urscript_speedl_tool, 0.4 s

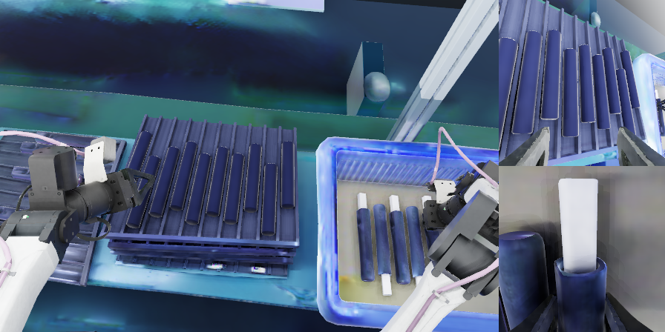R 475 979 344, -1 100 9, 100 1 -6, 31. L -196 719 332, 51 63 59, 81 -59 -7, 46. Camera 1051, 2 89 46, 100 -2 0

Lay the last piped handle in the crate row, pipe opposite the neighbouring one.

speedl(in_tool([0.000, 0.000, 0.015, 0.00, 0.00, 0.00]), a=5) # right
rq_move(255) # right
speedl(in_tool([0.000, 0.000, 0.000, 0.00, 0.00, 0.00]), a=5) # left
rq_move(124) # left
